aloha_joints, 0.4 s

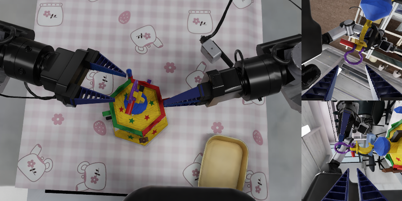R joints -41 -46 31 -82 -144 79 -91, 311 -16 267, -23 97 0, -2 0 -100, 19. L joints -43 53 -32 -71 156 91 -12, 333 89 303, -30 -95 4, 90 -29 -33, 61. Camera 162 15 968, 21 1 -98, 3 -100 0
[-0.744, 0.928, -0.563, -1.244, 2.727, 1.586, -0.216, 0.59, -0.713, -0.798, 0.548, -1.426, -2.514, 1.381, -1.587, 0.18]

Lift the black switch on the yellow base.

[-0.754, 0.934, -0.567, -1.194, 2.718, 1.622, -0.207, 0.60, -0.713, -0.798, 0.548, -1.426, -2.514, 1.381, -1.587, 0.18]
